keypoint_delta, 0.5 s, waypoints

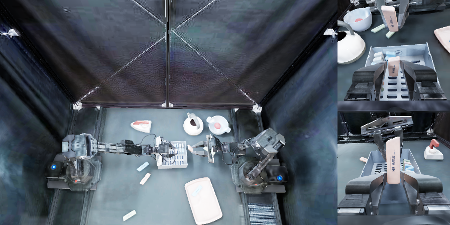R 146 1138 324, -99 15 -1, 0 4 100, 20. L 46 1153 319, 87 48 11, 6 12 -99, 20. Camera 1252, 1 90 44, 100 -1 0

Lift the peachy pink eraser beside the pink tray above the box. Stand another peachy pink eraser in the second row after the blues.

R500500499500501521500499480 L507498502501494520503498480
